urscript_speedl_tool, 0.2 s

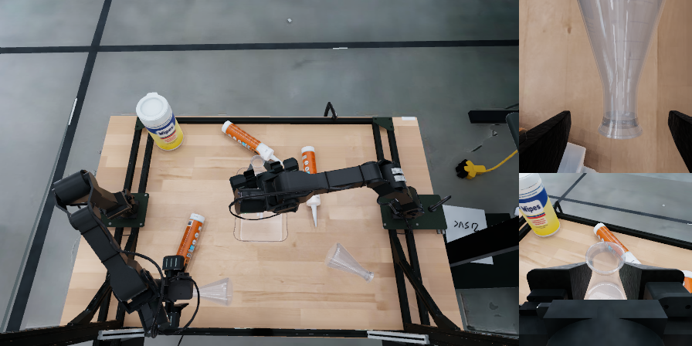R -16 794 363, -30 55 78, 94 3 34, 32. L -231 962 31, 39 92 1, 2 1 -100, 64. Camera 1029, -1 92 39, 100 1 0

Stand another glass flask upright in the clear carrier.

speedl(in_tool([-0.014, -0.012, -0.004, 0.00, 0.07, -0.08]), a=5) # right
rq_move(255) # right
speedl(in_tool([0.000, 0.000, 0.000, 0.00, 0.00, 0.00]), a=5) # left
rq_move(50) # left
